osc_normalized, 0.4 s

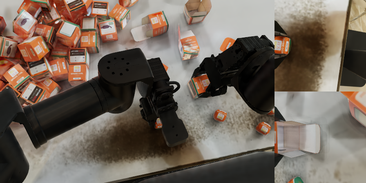R 367 -183 33, -4 38 -92, -99 -11 0, 47. L 296 -49 23, -25 -4 -97, -14 99 0, 29. Camera 164 41 828, 27 -6 -96, -20 -98 0

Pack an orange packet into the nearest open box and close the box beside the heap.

[-0.005, 0.004, 0.157, 0.000, 0.000, 0.000, 0.93, -0.012, 0.003, 0.155, 0.000, 0.000, 0.000, 1.00]
